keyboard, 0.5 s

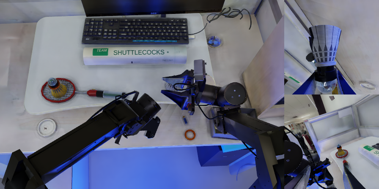R 65 659 344, -98 -13 16, 11 33 94, 51. L -63 792 309, -16 85 50, -39 41 -83, 33. Camera 909, 0 90 43, 100 1 0

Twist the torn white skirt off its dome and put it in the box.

R> a26 f24 s11 i44 q6 l20 z5 L> a6 r18 s2 k8 q25 l43 x33
